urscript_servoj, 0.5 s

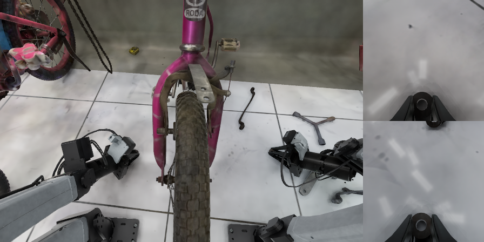R joints -46 108 48 -41 -49 -104, 260 -319 13, 47 61 -64, 79 -61 -1, 18. L joints 17 73 9 5 40 46, 235 187 13, 57 -50 -65, -65 -76 1, 18. Camera 57 -5 564, 50 4 -86, 4 -100 -2
servoj([-0.8102, 1.8902, 0.8460, -0.7175, -0.8608, -1.8074]) # right
rq_move(208) # right
servoj([0.2947, 1.2684, 0.1651, 0.0887, 0.7003, 0.7956]) # left
rq_move(208) # left

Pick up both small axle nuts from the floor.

servoj([-0.7824, 1.8208, 0.8747, -0.7766, -0.7787, -1.7837]) # right
rq_move(223) # right
servoj([0.2791, 1.1979, 0.2466, -0.1136, 0.6504, 0.8343]) # left
rq_move(225) # left
